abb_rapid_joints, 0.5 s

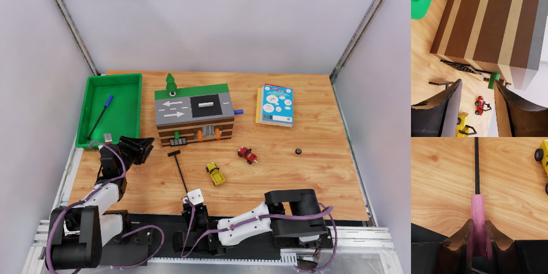R joints 97 109 54 -6 64 58, 94 76 46, 86 33 -39, 35 -94 -1, 16. L joints 4 62 10 31 19 -73, 306 239 110, 90 -26 -34, 28 -24 93, 36. Camera -164 19 960, 51 1 -86, 2 -100 0
T_ROB_R: MoveAbsJ [97.3,108.7,54.3,-6.1,63.5,58.3], vmax, fine, tool0;
T_ROB_R: g_MoveTo 15.6;
T_ROB_L: MoveAbsJ [4.3,62.3,10.3,30.6,19.1,-73.4], vmax, fine, tool0;
T_ROB_L: g_MoveTo 35.6;

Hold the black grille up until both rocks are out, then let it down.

T_ROB_R: MoveAbsJ [97.4,106.6,53.7,-8.2,67.1,58.7], vmax, fine, tool0;
T_ROB_R: g_MoveTo 0.0;
T_ROB_L: MoveAbsJ [-4.7,79.3,6.0,61.8,26.0,-73.5], vmax, fine, tool0;
T_ROB_L: g_MoveTo 36.4;
